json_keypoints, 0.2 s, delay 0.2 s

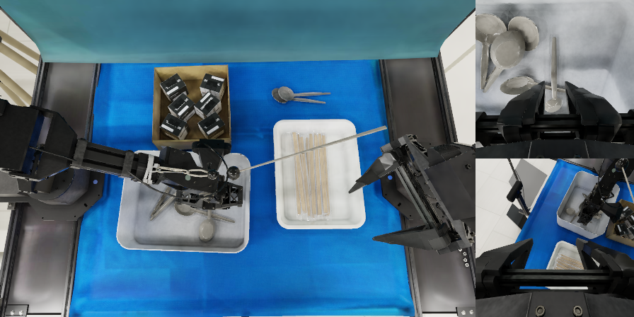R -114 -186 373, -27 68 -69, 93 38 1, 70. L -55 82 46, -3 6 -100, -3 -100 -6, 30. Camera -157 6 832, 26 1 -96, 0 -100 -1
{"right": {"points": [-81.8, -266.9, 455.6, -155.7, -202.6, 373.2, -72.7, -168.8, 373.7]}, "left": {"points": [-52.0, 74.5, 165.3, -56.0, 57.0, 44.1, -54.4, 106.7, 47.1]}}

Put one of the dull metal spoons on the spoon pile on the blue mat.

{"right": {"points": [-81.8, -266.8, 455.4, -155.7, -202.5, 372.9, -72.7, -168.9, 373.4]}, "left": {"points": [-53.4, 76.6, 138.3, -57.5, 62.4, 17.0, -55.9, 108.6, 20.4]}}
